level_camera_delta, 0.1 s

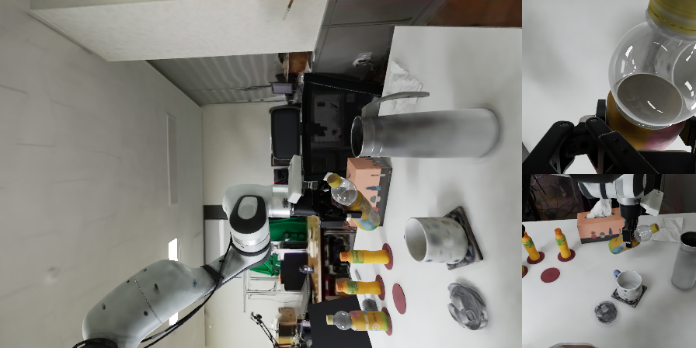R 672 199 -91, -4 100 5, -51 -6 86, 61. Camera 386, 97 -7 -25, 7 100 0

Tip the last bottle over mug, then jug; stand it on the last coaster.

R502480548518506481460
